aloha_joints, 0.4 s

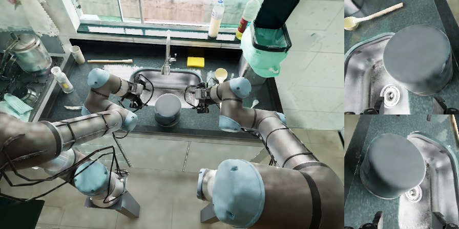R joints 84 -104 140 -146 -61 78, 413 -76 164, 35 46 -82, 90 9 44, 70. L joints 66 -97 142 -167 -109 -108, 422 161 147, 33 -50 -80, -91 8 -42, 69. Camera -167 6 968, 52 2 -85, 7 -100 2
[1.151, -1.701, 2.487, -2.920, -1.896, -1.891, 0.79, 1.466, -1.821, 2.443, -2.549, -1.058, 1.363, 0.80]

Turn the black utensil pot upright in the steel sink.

[1.144, -1.671, 2.508, -2.990, -1.900, -1.946, 0.79, 1.512, -1.726, 2.488, -2.733, -1.040, 1.545, 0.80]
